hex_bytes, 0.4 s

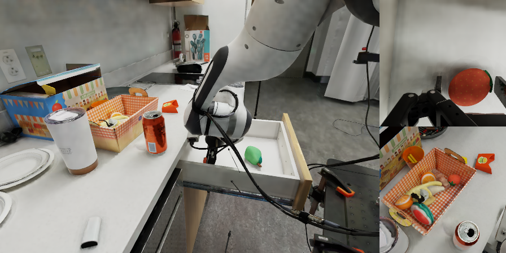R 57 497 619, -18 97 15, 15 -12 98, 68. Camera 547, -2 47 88, 100 3 0

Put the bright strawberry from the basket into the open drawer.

86F8465D67ED7F77FC3B3
